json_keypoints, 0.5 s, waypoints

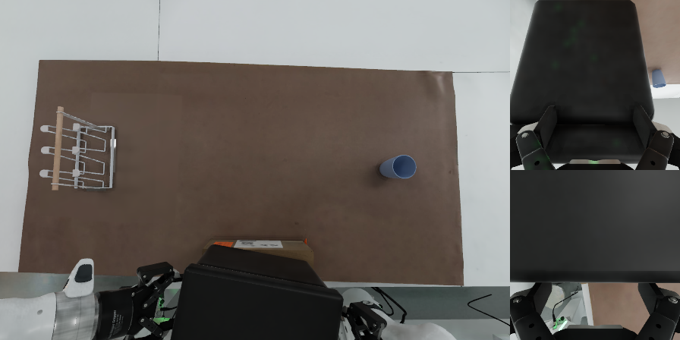R 154 -176 360, 7 49 -87, 99 -16 -1, 88. L 209 128 364, -12 -70 -70, 99 -16 0, 88. Camera 434 -13 878, 9 0 -100, 2 -100 0
{"right": {"points": [145.9, -234.0, 464.3, 100.4, -167.3, 360.3, 207.5, -184.3, 359.1]}, "left": {"points": [222.9, 211.9, 448.7, 262.3, 119.2, 364.0, 155.6, 136.6, 364.3]}}

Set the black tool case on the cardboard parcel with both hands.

{"right": {"points": [137.6, -278.2, 475.6, 94.4, -210.4, 371.3, 201.3, -228.3, 371.7]}, "left": {"points": [231.2, 253.5, 461.5, 270.6, 163.1, 374.5, 164.2, 181.0, 374.5]}}
